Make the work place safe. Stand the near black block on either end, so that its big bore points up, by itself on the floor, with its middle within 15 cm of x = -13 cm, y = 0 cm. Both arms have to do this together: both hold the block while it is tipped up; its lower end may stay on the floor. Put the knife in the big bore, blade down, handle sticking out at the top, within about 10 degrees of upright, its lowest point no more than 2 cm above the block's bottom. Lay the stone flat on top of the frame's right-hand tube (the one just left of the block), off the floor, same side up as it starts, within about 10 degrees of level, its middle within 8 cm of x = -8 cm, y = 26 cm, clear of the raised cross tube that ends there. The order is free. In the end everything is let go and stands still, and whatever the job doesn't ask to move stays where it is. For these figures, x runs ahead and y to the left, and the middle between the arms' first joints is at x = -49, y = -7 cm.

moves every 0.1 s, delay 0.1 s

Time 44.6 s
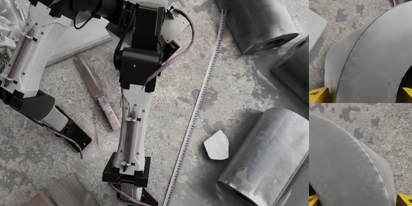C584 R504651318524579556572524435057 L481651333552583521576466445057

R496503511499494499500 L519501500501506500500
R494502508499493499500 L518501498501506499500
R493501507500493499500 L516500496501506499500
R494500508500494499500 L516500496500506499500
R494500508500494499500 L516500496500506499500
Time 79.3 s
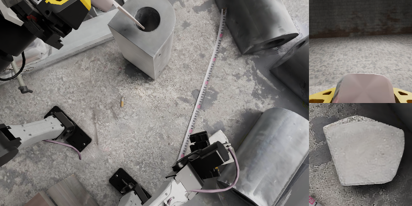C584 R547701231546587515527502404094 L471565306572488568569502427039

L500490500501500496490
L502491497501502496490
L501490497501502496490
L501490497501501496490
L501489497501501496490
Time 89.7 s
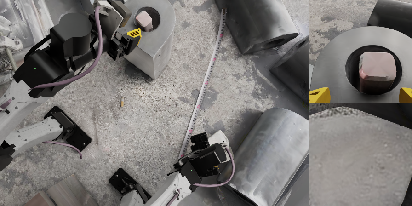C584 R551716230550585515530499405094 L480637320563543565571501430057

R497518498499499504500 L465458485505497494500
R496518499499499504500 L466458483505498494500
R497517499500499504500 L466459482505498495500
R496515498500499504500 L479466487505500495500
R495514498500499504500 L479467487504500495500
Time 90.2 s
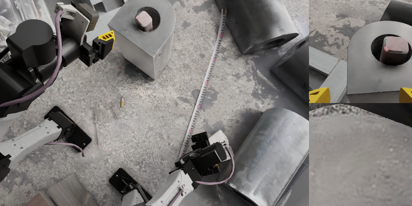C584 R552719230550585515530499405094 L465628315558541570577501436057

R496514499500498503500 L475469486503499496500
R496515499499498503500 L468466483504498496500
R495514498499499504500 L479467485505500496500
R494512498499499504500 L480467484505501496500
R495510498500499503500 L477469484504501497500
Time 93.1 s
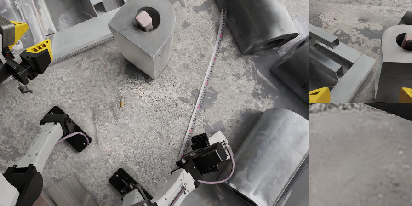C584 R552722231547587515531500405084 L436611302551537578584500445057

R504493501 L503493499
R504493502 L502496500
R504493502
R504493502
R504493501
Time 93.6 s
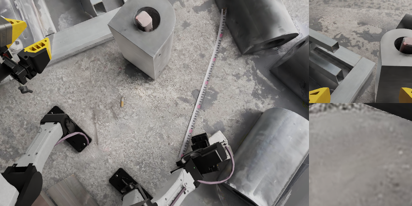C584 R552722231547587515531500405084 L436609302552536578583500444057

R504493501
R504494502
R504494502
R504494502
R504494502
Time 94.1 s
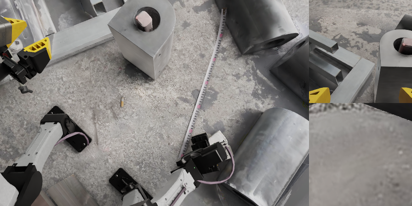C584 R552721230547587515531500405084 L436608302553535577583500444057

R504494502
R504494502
R504494502
R504494502
R504495502
R504494502
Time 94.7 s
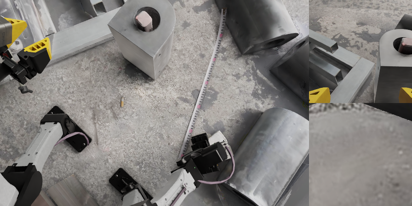C584 R551721230547587515531500405084 L436609302553535577583500444057

R510485504502500495490
R515476507504501493490
R514470509504500493490
R512465511504499493490
R502463515503497494490
R494463520503495495490
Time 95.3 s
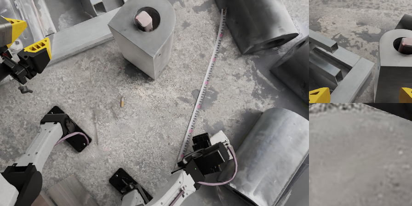C584 R552716231547587515531500405084 L436609302553535577583500444057

R485467526503492495490
R480470529503491495490
R483475525503492496490
R482479524503493497490
R480480526504492497490
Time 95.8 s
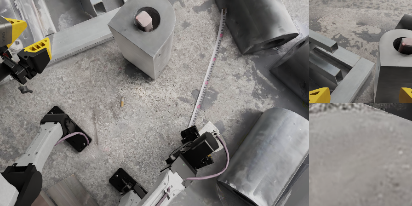C584 R541709239543588520544499410084 L436609302553535577583500444057

R475480529504491497490
R473480530504491497490
R473481529504491497490
R475481527505492497490
R475480527505492498490
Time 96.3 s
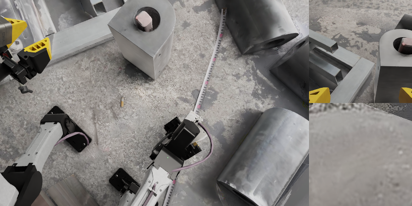C584 R527706248538589526559499419084 L436609302553535577583500444057

R473480528505492498490
R476481527505493498490
R474483527504493498490
R473485527503493499490
R475487526503494499490
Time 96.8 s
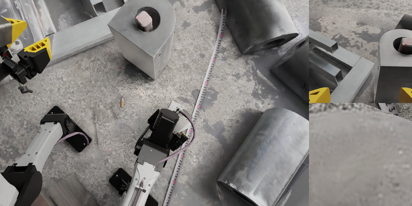C584 R511703257531589532572500431084 L436609302553535577583500444057

R474488527503494499490
R472490527502494499490
R473491526502494499490
R473490527503494499490
R472489528503494499490
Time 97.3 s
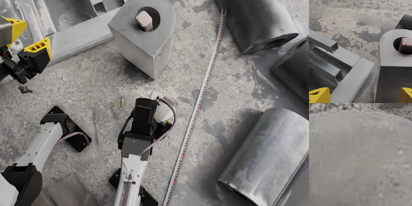C584 R498700265526589537581501442084 L436609302553535577583500444057

R473489527503495499490
R472489528503495499490
R471489529503495499490
R471490528503495499490
R470490529503495499490
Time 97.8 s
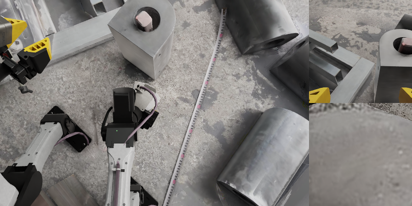C584 R485698274521589540587501451084 L436609302553535577583500444057

R470491529503495499490
R470491530503495499490
R469491531503495498490
R468491531503495498490
R468491532504495498490
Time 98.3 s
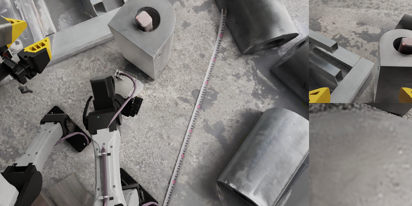C584 R469695284515589542593502463084 L436609302553535577583500444057

R469491532504496498490
R469491533504496498490
R469491533504496498490
R470492535504495498490
R471491536504495497490
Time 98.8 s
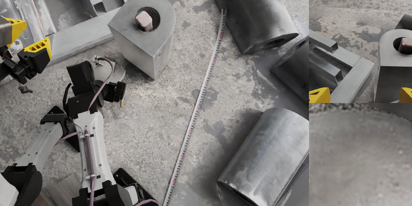C584 R455693295512589545596502472084 L436609302553535577583500444057

R473492535504495497490
R475492537504494497490
R476492540504494498490
R478493540504494498490
R485494543504494499490
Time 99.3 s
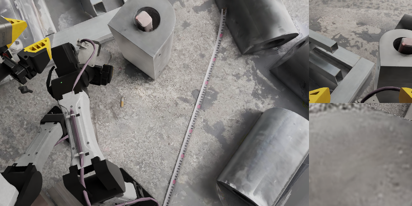C584 R445691309509587548598501479084 L436609302553535577583500444057

R491494545504494499490
R495494546504494500490
R498496547504493500490
R503498549504493500490
R504499541503495500490
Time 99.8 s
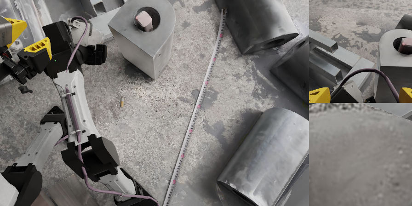C584 R442689326506586551599500487084 L436609302553535577583500444057

R503503536503495500490
R500505533504495500490
R497508530504496500490
R497511524503497500490
R498511520503499501490
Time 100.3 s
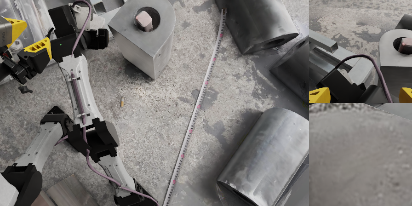C584 R442692336505585553600499492084 L436609302553535577583500444057

R498508518504499502490
R500511513503500502490
R501514509501500501490
R502515505
R503518503
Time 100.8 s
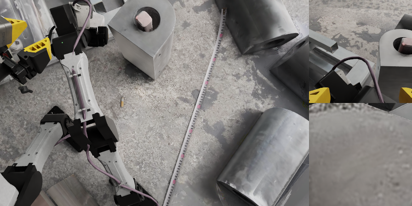C584 R441695339504584554600500492084 L436609302553535577583500444057

R503518504500500501490
R503517504
R503512503
R503505504
R503510503500500501490
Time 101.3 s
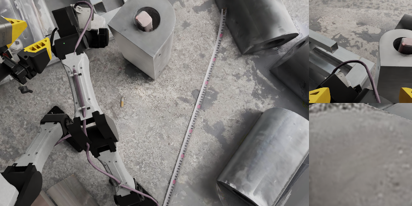C584 R441699339504584553600500492084 L436609302553535577583500444057

R503514502499500501490
R503517500497499501490
R503517499497499501490
R503518500497500500490
R503521499496500500490
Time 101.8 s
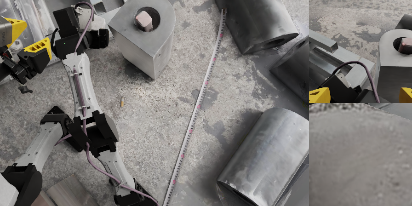C584 R440701339504585553600500493084 L436609302553535577583500444057

R503521500496500500490
R503521499496500500490
R502518500
R502513501
R502512501
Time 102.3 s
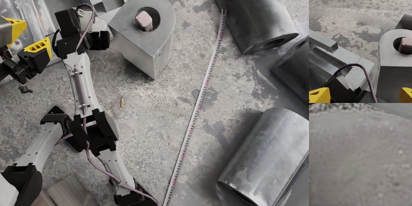C584 R441704338505586550600499493084 L436609302553535577583500444057

R502512501
R502512501
R502512501
R502512501
R502511501
R503509501
R503507501
R502507500
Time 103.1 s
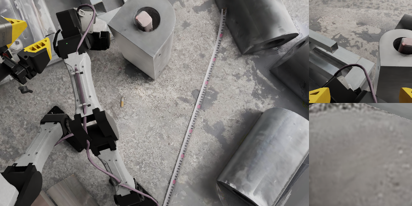C584 R440705338504587550600500493084 L436609302553535577583500444057

R502507500
R502507500
R502507500
R502507500
R502506500
R502506500
R502506500
R502506500
R502506500
R502506500
R502506500
R502506500
R502506500
R502506500
R502505500
R502504500
R502502500500500500507
R502499501
R502499500501500500514
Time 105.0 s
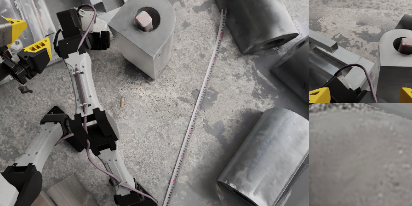C584 R441705339503586550600500493084 L436609302553535577583500444057

R502497500
R502497497500500499505
R501496493
R500491490
R500485487
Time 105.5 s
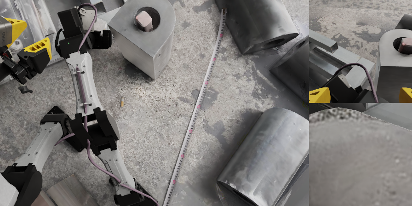C584 R441705340503586552600501493093 L436609302553535577583500444057

R499475484
R498463481
R495450482504500500500
R493444482506500500500
R488441481507500500500
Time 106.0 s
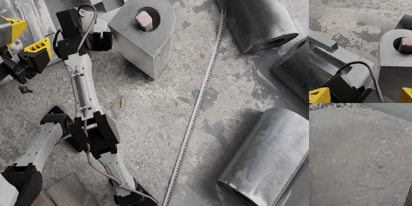C584 R442699336504586551600500493093 L436609302553535577583500444057

R483441479507500499500
R482445480507500500500
R482445483508501500500
R487449488508501501500
R490453491508501501500
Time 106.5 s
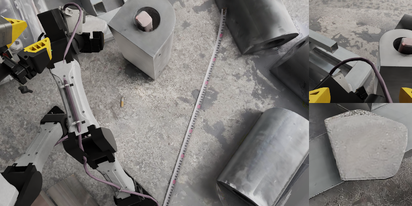C584 R437684331505583555600499494093 L436609302553535577583500444057

R494462493506501501500
R495470493505501501500
R495474494505501501500
R495477494504501501500
R494477493504500501500
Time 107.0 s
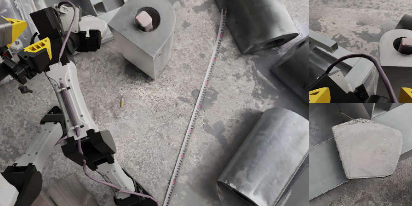C584 R437680330505582557600499493093 L436609302553535577583500444057

R494477493504500501500
R494477493504500501500
R494477493504500502500
R494477493504500502500
R494477493504500502500
R494477493504500501500
R494478493504500501500
R495481494503500501500
R497486495
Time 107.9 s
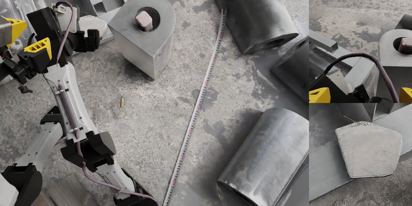C584 R436677330505581558600499493093 L436609302553535577583500444057

R498488496
R498489496
R498489496
R498488496
R498489496
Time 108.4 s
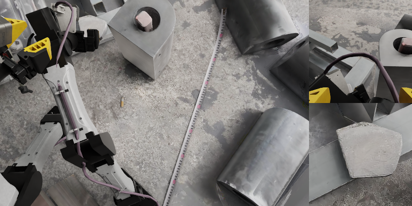C584 R436677330505581558600499493093 L436609302553535577583500444057

R498488496
R498488496
R498489496
R497488496
R498488496
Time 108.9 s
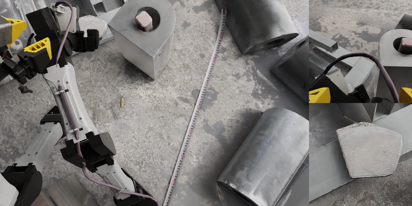C584 R436677330505581558600499493093 L436609302553535577583500444057

R498488496
R498488496
R498489496
R498488496
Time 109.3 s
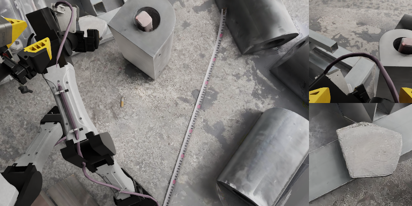C584 R436677330505581558600499493093 L436609302553535577583500444057

R498489496
R498489496
R498488496
R498489496
R498489496
R498489496
R498489496
done
